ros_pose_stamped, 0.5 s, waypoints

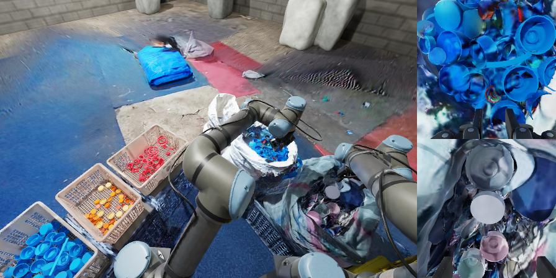R 378 -616 800, 0 0 -100, -43 -90 0, 87. L 548 -290 846, 5 -6 -100, 26 -96 7, 28. Camera -91 61 1606, 67 3 -74, 5 -100 1
right_pose: {position: {x: 0.3778, y: -0.6155, z: 0.8005}, orientation: {x: -0.975, y: 0.220, z: 0.002, w: 0.001}}
right_gripper: {position: 0.0874}
left_pose: {position: {x: 0.5481, y: -0.2902, z: 0.8464}, orientation: {x: 0.991, y: 0.129, z: 0.021, w: 0.032}}
left_gripper: {position: 0.0278}

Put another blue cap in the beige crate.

right_pose: {position: {x: 0.3778, y: -0.6155, z: 0.8004}, orientation: {x: -0.976, y: 0.220, z: 0.002, w: 0.001}}
right_gripper: {position: 0.0876}
left_pose: {position: {x: 0.5531, y: -0.3127, z: 0.8454}, orientation: {x: 0.992, y: 0.124, z: 0.021, w: 0.031}}
left_gripper: {position: 0.0279}
